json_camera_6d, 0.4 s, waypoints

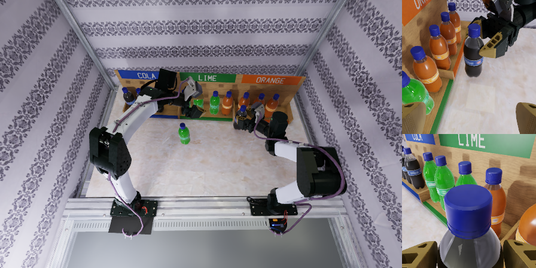R 197 -93 841, -67 -54 51, 74 -57 36, 54. L 7 -127 762, 90 12 42, 12 85 -51, 75. Camera 848, -1 -49 -87
{"right": {"position": [0.197, -0.093, 0.841], "rotation": [-0.098, -0.622, -0.777, 0.738, -0.569, 0.363], "gripper": 0.054}, "left": {"position": [0.007, -0.127, 0.762], "rotation": [0.418, -0.512, -0.751, 0.120, 0.850, -0.513], "gripper": 0.075}}

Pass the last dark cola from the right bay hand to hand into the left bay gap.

{"right": {"position": [0.130, -0.101, 0.817], "rotation": [-0.127, -0.521, -0.844, 0.523, -0.758, 0.390], "gripper": 0.013}, "left": {"position": [0.007, -0.127, 0.762], "rotation": [0.418, -0.512, -0.751, 0.120, 0.850, -0.513], "gripper": 0.076}}
